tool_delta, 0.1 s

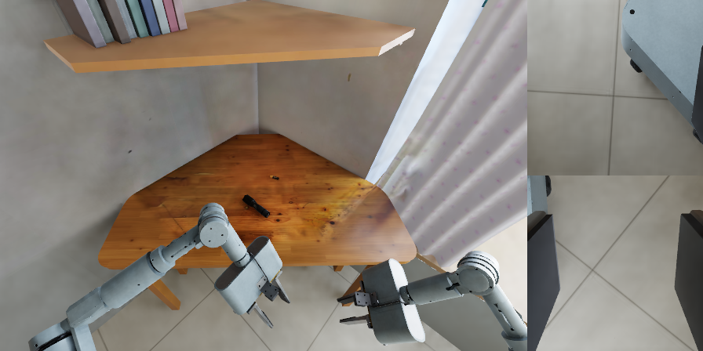R 214 678 158, -50 86 4, 9 1 100, 41. L 29 648 154, 44 82 -37, -65 1 -76, 62. Base. Head 0 46. Camera 776, 0 72 69, 100 0 0

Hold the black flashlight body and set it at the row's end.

R500500500500500500499 L500500500500500500499 B510502500
